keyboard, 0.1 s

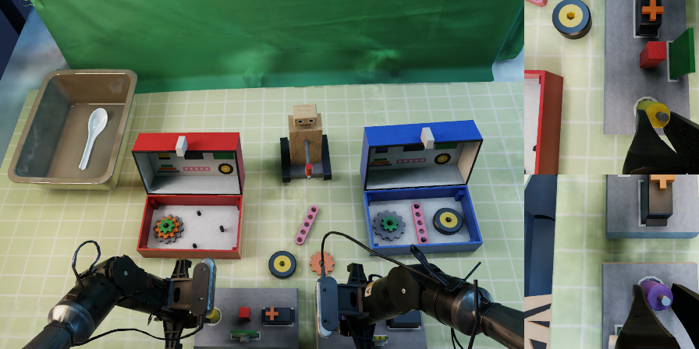R 62 808 164, -42 91 1, 2 0 100, 34. L -169 793 174, 42 91 -1, -4 1 -100, 23. Camera 851, -7 87 49, 100 8 0

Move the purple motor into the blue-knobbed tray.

R> d1 r2 z4 L> x23
